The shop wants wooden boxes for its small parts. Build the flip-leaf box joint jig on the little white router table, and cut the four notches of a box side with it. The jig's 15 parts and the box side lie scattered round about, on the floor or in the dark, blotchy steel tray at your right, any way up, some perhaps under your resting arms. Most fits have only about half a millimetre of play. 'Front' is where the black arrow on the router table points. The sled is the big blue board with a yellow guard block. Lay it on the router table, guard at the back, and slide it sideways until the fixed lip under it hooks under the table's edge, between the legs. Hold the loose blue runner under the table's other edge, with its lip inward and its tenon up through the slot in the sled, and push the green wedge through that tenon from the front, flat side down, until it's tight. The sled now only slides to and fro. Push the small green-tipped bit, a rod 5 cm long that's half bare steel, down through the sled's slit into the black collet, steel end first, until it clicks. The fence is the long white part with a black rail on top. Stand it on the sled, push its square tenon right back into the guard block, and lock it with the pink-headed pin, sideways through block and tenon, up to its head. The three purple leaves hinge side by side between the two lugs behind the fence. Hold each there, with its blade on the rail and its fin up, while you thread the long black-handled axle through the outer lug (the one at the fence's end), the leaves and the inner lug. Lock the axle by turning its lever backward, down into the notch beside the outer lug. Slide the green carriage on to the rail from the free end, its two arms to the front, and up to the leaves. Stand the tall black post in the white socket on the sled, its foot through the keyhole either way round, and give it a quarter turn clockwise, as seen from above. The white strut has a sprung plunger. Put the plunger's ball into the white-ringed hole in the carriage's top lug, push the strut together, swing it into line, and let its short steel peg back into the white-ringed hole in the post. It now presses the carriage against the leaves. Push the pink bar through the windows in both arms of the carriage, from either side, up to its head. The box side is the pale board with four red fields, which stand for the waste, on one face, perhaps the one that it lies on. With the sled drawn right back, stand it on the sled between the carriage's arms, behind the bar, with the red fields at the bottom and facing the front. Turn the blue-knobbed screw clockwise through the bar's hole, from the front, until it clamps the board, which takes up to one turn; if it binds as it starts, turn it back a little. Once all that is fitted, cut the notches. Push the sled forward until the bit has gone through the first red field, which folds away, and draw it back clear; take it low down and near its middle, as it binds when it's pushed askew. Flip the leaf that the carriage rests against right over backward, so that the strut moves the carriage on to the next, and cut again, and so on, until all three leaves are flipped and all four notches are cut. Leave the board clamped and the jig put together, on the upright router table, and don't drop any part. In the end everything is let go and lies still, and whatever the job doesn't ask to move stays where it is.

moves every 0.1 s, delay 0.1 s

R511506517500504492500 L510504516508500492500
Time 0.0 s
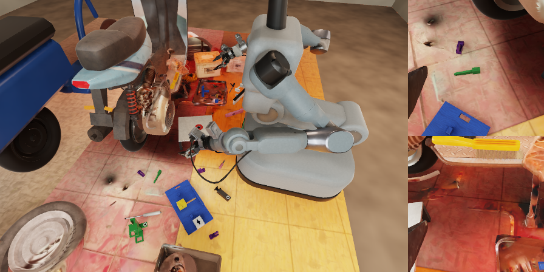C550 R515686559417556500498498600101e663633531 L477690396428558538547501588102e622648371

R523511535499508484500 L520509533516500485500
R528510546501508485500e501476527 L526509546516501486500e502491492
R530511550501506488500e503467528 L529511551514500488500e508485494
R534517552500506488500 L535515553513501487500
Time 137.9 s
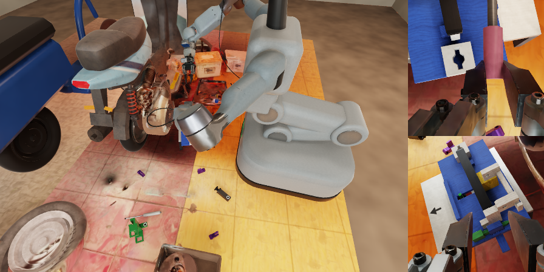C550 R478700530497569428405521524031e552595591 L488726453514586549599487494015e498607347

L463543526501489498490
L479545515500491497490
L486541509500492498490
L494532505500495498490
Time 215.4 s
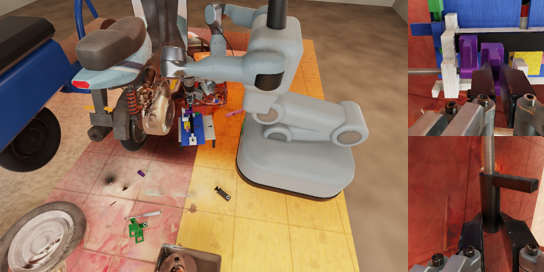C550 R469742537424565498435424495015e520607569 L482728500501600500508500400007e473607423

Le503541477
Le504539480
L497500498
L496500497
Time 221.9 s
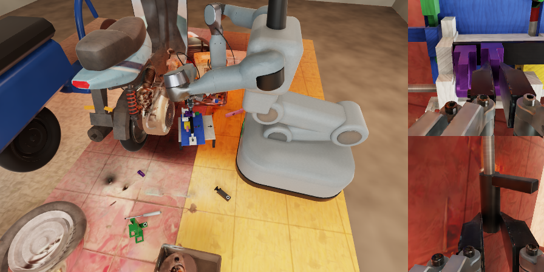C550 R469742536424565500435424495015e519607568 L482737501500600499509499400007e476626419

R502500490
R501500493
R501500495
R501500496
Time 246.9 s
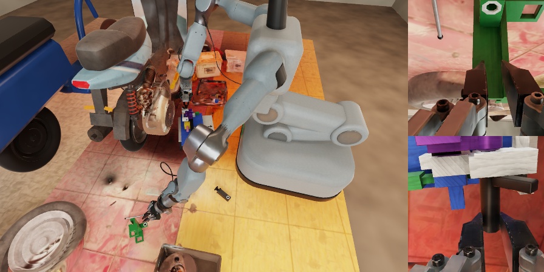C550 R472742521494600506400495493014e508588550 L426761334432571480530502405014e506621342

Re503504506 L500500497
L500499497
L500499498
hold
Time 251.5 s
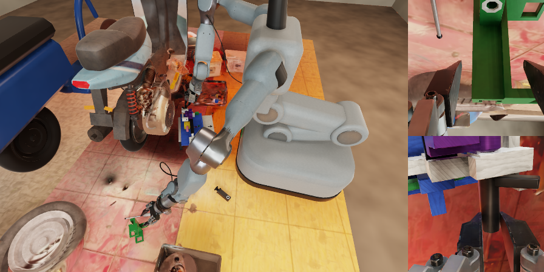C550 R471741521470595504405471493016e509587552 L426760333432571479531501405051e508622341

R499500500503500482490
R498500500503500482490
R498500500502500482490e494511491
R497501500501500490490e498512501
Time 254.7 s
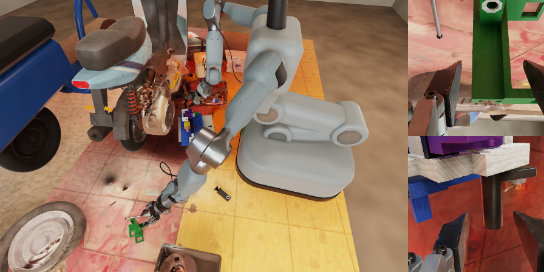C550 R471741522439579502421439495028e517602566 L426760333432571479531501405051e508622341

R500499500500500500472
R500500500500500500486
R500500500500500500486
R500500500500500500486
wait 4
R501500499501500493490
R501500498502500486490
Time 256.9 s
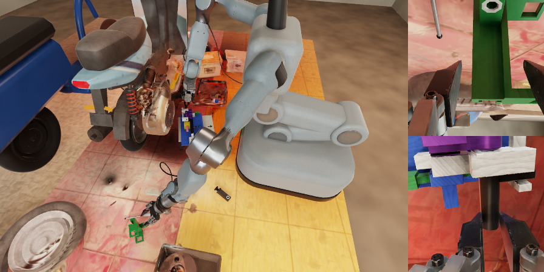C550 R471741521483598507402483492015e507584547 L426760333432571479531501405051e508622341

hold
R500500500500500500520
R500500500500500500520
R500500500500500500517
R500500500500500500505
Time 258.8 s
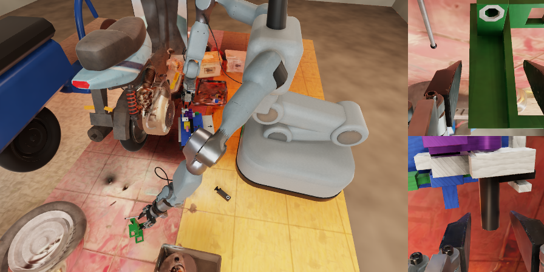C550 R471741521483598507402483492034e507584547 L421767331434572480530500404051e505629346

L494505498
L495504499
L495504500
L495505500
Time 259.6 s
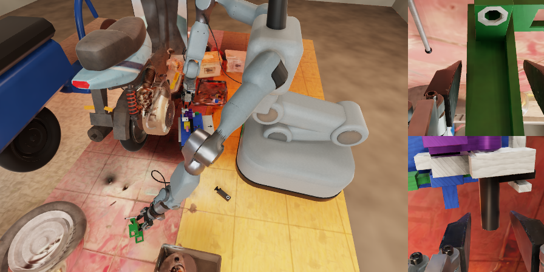C550 R471741521483598507402483492034e507584547 L417770329434572479530500405051e504633349

L499501502
L500500503
L500501503
L500500502
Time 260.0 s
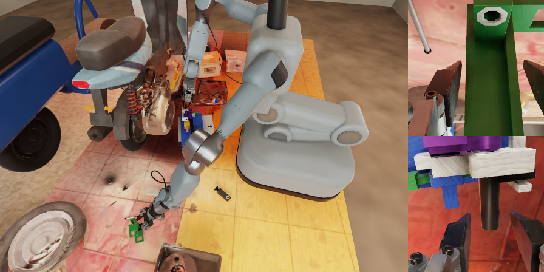C550 R471741521483598507402483492034e507584547 L418771330434572480530500404051e504633349

hold
L499500500500500500460
L499500500500500500460
L499500500500500500460
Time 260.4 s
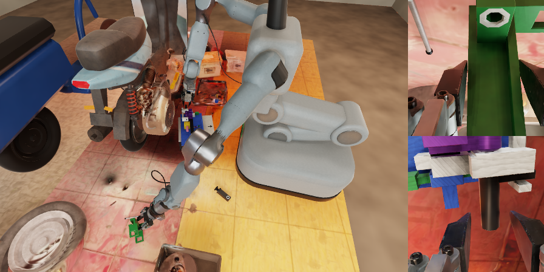C550 R471741521483598507402483492034e507584547 L417771330434572480530500404036e504633349

L500500500500500500465
L500500500500500500465
L500500500500500500465
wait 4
R501492499 L500486500
R503483499 L500471500
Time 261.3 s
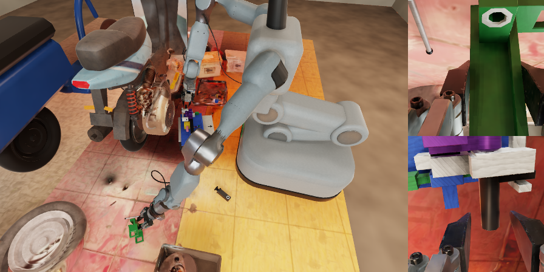C550 R471740521483598507402483492034e508582548 L418769331434572480529500404036e505630347

R505475498498502498500 L502463503507495496490
R506473495495504497500e516482520 L507465511514490491490
R503477493490507496500e519489528 L513466529519486489490
R504484492486509494500 L518468542521485488490
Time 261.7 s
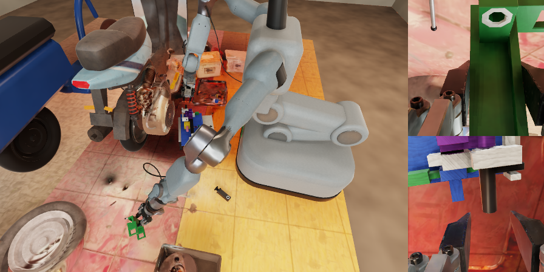C550 R474730520488599501401488499034e512577553 L422756333446582483543510410036e509617339

R502486492486510493500 L525474553520487489490
R500486493487511494500 L527476555518487490490
R499487490486510494500 L531481558517489490490
R501488489486510494500 L530481558515490492490
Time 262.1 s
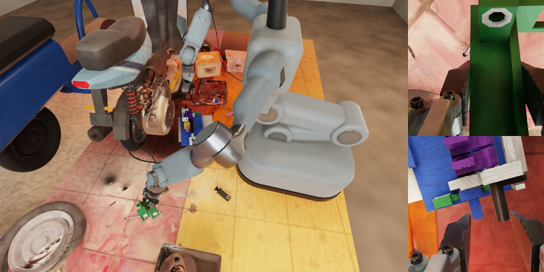C550 R476725517497598481401500516034e518577563 L434747353462593498563524426036e517609332

R501489489486511494500 L532484556514490492490
R503489488486510493500 L532486556514491492490
R502490488486510493500 L531487556514492492490
R501491487486510494500 L532488555513491492490
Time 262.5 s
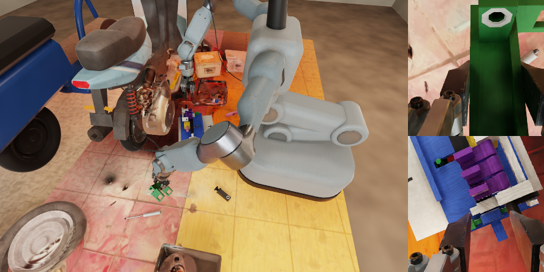C550 R478721511503592462406515529034e524580570 L448741376474596512576528442036e521606330

R503492488487511494500 L533489555513491492490
R503493488487511493500 L533490556513492492490
R503493488486510493500 L534492554513491491490
R502494490486510494500 L534494555513491491490
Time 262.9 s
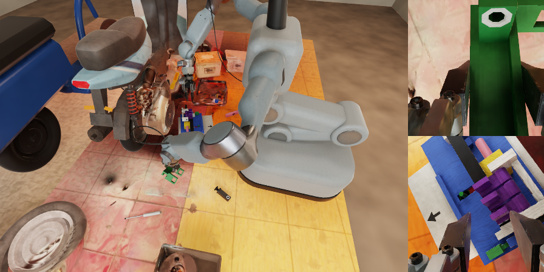C550 R480717506505582443413531539034e528585575 L461737398483595527587528460036e522606330

R501495491486510493500 L534495556513491492490
R501495491486510493500 L534496557514491491490
R500497493487511494500 L534498556515490490490
R501497494487511493500 L533500556515489490490
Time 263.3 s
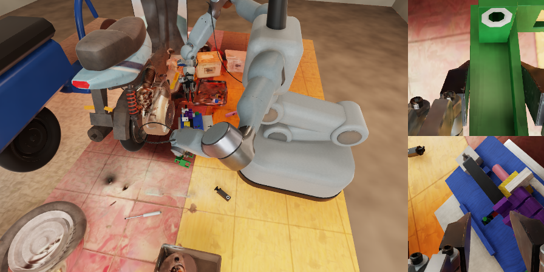C550 R481715502502569428424548543034e531593579 L473736421489589544595522479036e519609331

R501498495486510493500 L532505554517487488490
R499499498486510494500 L530508554520486487490
R499501501492506496500 L520511537517488488490
R499501501 L513513523513490490490
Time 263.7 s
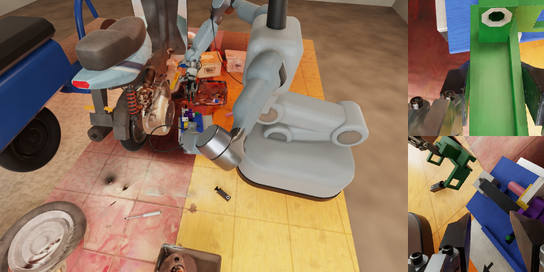C550 R482715501498555417434562543034e534600582 L485737442494576565600507502036e515615334

R497498499 L502514513508493494490
R498499498 L502514509505496496490
R498499499 L499511507503498499490
L500510505
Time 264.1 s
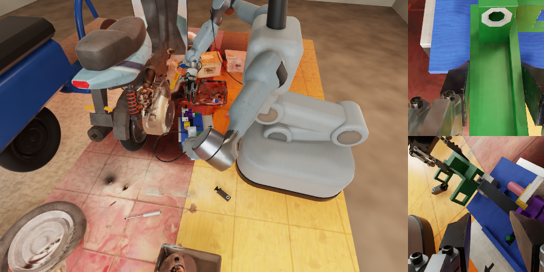C550 R481714501498555417434562543034e534601582 L485742447493570571600500510036e512620337

L500505503
hold
hold
hold
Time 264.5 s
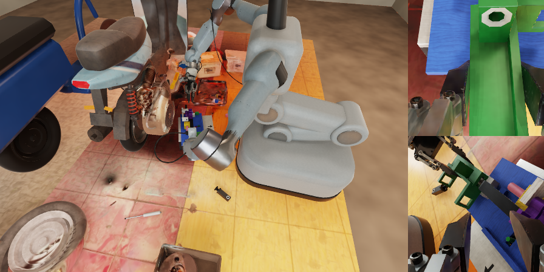C550 R481714501498555417434562543034e534601582 L485744448493570571600500510036e511622339

hold
L500500502
L500500504
L501499505
L501499505
L501499503
L501499502
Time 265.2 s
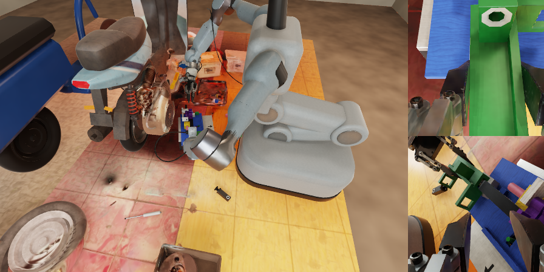C550 R481714501498555417434562543034e534601582 L486744449493570571600500510036e511622339

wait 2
L500500502
L500500503
L500500503
L500500503
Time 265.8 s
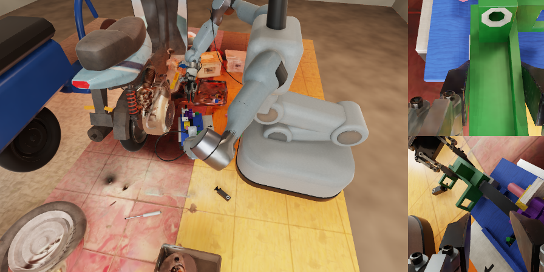C550 R481714501498555416434562543034e534601582 L486743450493570571600500510036e511623339

L500500503
L500500504
L500500504
L500499504
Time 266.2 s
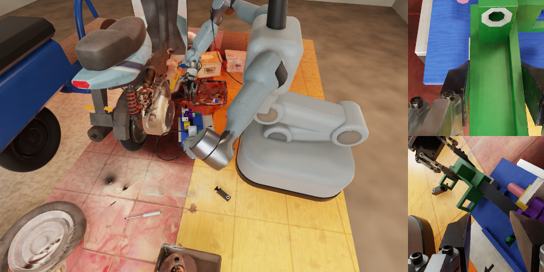C550 R481714501498555416434562543034e534601582 L486744451493570571600500510036e510623340

L500499504
L499500504
L499500505
L499500504
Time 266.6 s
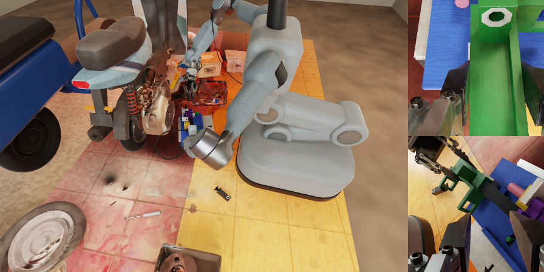C550 R481714501498555416434562543034e534601582 L486743452493570571600500510036e510624340

L499500504
L500500504
L500500502
hold
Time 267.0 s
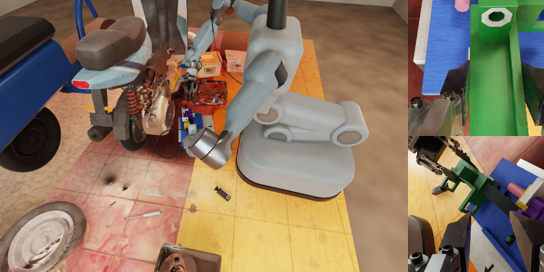C550 R481714501498555416434562543034e534601582 L485744454493570571600500510036e509624341

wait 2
L499500511
L498500521
L498499527
L498499525
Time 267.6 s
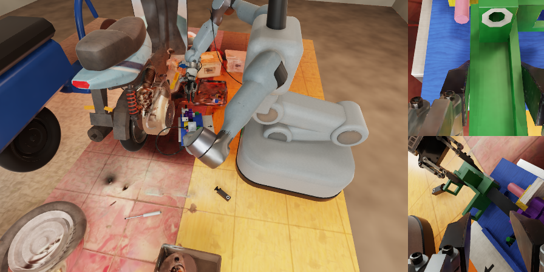C550 R481714501498555416434562543034e534601582 L485744460493570571600500510036e506627344

L497500525
L497500526
L497498524
L498497520
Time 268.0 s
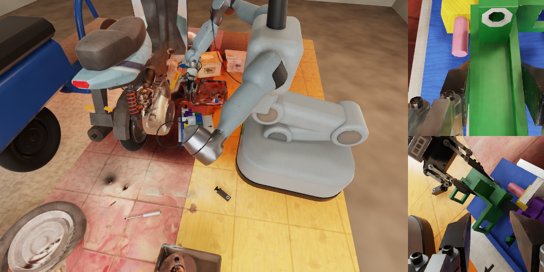C550 R481714501498555416434562543034e534601582 L484743470493570571600500510036e502630349

L498497516
L498498510
L498497509
L498497510
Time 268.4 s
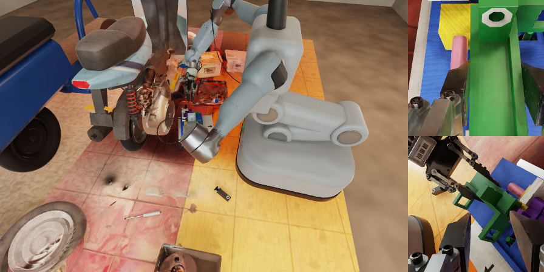C550 R481714501498555416434562543034e534601582 L484743474493570571600500510036e500632352

L498497511
L498497510
L498497509
L499497509
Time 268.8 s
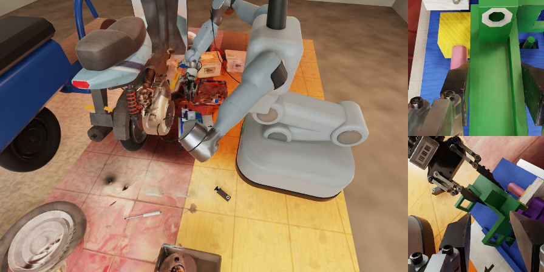C550 R481714501498555416434562543034e534601582 L483743477493570571600500510036e499633354

L499497509
L499497507
L499497505
L499497504
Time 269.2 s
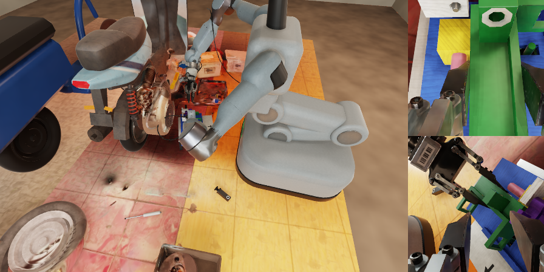C550 R481714501498555416434562543034e534601582 L483743478493570571600500510036e499634355

L499497504
L499497503
L499497503
L499498502
L499498502
L499498502
L500500501
L501502501
L501502503
L501502504
L501501503
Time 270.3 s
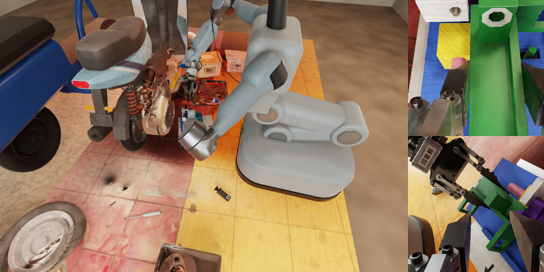C550 R481714501498555416434562543034e534601582 L483743480493570571600500509036e498634355

L501501502
L501501502
L501501503
L501501503
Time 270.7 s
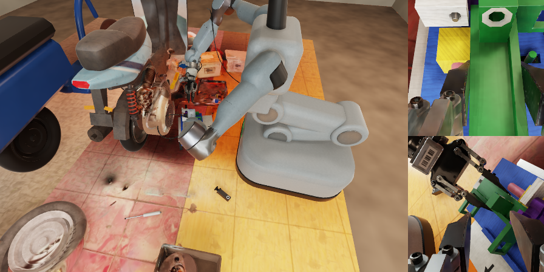C550 R481714501498555416434562543034e534601582 L483743481493570571600500509036e498635356

L501501503
L500500500
hold
L500500499
hold
L500500499500500500514
L500500499500500500508
L500500499500500500506
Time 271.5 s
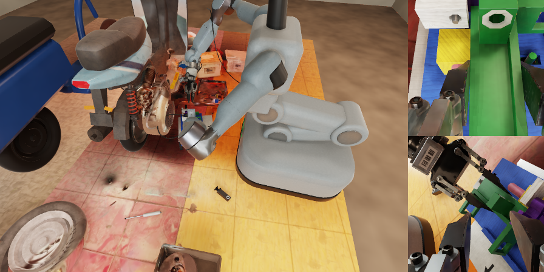C550 R481714501498555416434562543034e534601582 L482741483493569572600501510043e498635356

L503507494
L503507494
L502505495
L501503497
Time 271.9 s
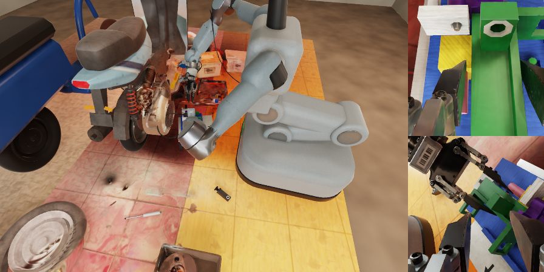C550 R481714501498555416434562543034e534601582 L483742482493569572600500509043e498635356

L500502498
hold
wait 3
L501490489
L503479478
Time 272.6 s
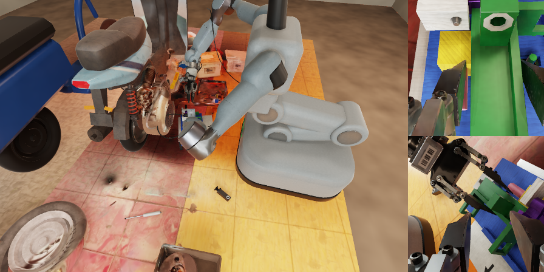C550 R481714501498555416434562543034e534601582 L484742480493570571600500509043e500632353

L508474461494493497500
L516475451489487494500
L525481448489487494500
L528488448491489495500
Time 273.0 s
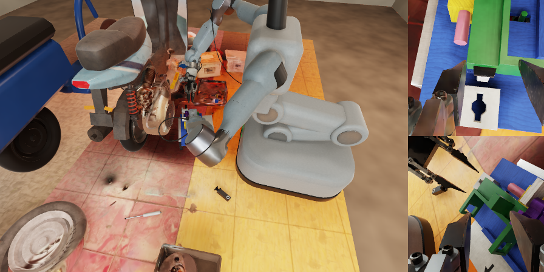C550 R481714501498555416434562543034e534601582 L488735459488580559597496525043e509623341

L532498445492490495500
L533504444492491495500
L533507444492492495500
L532508444493491496500
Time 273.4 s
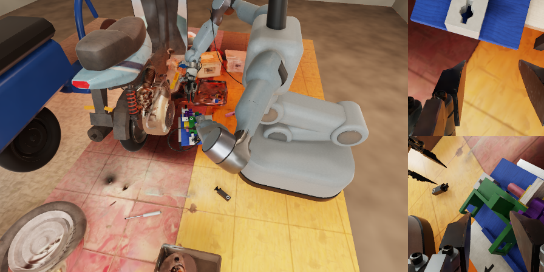C550 R481714501498555416434562543034e534601582 L500736434486587547592494538043e522613330

L532511443493491496500
L532514443492491495500
L530516444492491496500
L531517444492491496500
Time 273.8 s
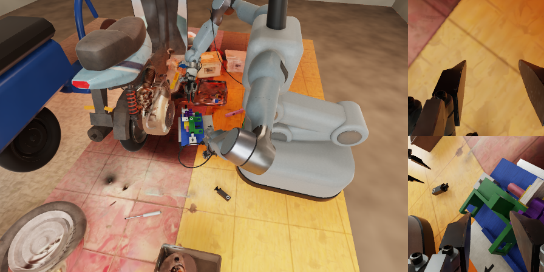C550 R481714501498555416434562543034e534601582 L512741411486593535586494551043e533604325

L531521443491490495500
L530523443491490495500
L528529445489488494500
L527534445487486494500
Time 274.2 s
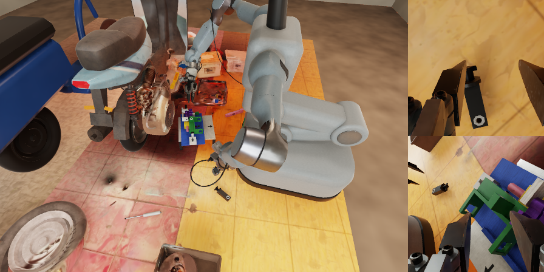C550 R481714501498555416434562543034e534601582 L525753385489598517574497567043e535604325

L517535466489489495500
L510536480490490495500
L501528494495495497500
L499520498
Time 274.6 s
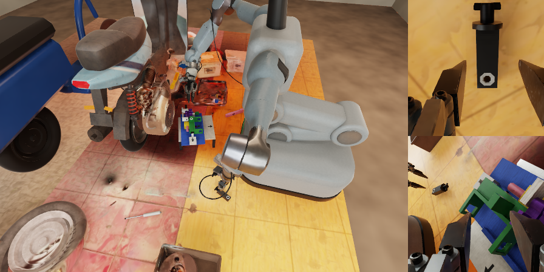C550 R481714501498555416434562543034e534601582 L529764378494600506566500575043e530610327

L498510498
L499504500
hold
hold
